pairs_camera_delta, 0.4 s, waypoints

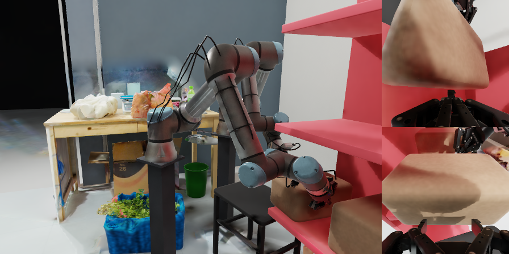R 477 259 1158, 19 82 -54, -96 6 -26, 87. L 515 281 930, 56 51 65, 65 -76 3, 0. Camera 557, 0 -98 -21

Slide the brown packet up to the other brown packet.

R: position x=+0 y=+28 z=+4 rotation rx=-0.2 ry=+0.0 rz=-0.1 grip=+1 | L: position x=-25 y=-1 z=-13 rotation rx=+0.5 ry=-0.8 rz=+0.0 grip=+1
